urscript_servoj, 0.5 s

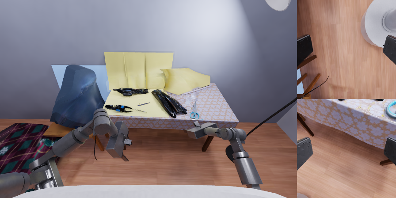R joints 119 -79 -94 -76 26 63 -23, 623 -299 69, 64 23 -73, 37 -93 3, 94. L joints -116 -87 146 -104 -34 102 29, 424 126 124, -3 -27 -96, -100 10 0, 94. Torso joints 314. Base. Camera 57 0 841, 76 1 -65, 0 -100 -1
servoj([2.0766, -1.3734, -1.6485, -1.3224, 0.4621, 1.1067, -0.3962]) # right
rq_move(0) # right
servoj([-2.0286, -1.5244, 2.5503, -1.8204, -0.5897, 1.7727, 0.5027]) # left
rq_move(1) # left
set_torso([0.314])
set_base([0.000, 0.000, 0.0000])

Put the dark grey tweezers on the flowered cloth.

servoj([2.3916, -1.4127, -1.9916, -1.1955, 0.7965, 1.5225, -0.8853]) # right
set_base([0.000, 0.000, 0.0002])
